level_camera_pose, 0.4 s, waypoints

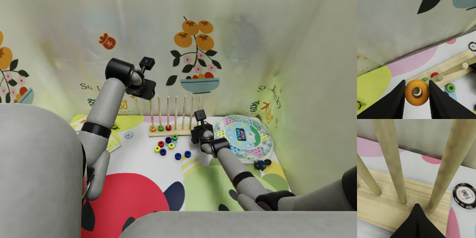R 84 645 565, -30 52 80, 94 0 35, 0. L -112 432 570, 26 75 61, 92 0 -39, 27. Base. Camera 667, 0 71 70, 100 -1 0
R521661391470552580594500535000 L472608393526575561592500461027 B500500500

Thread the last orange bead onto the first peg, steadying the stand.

L471610393525575561592501461022
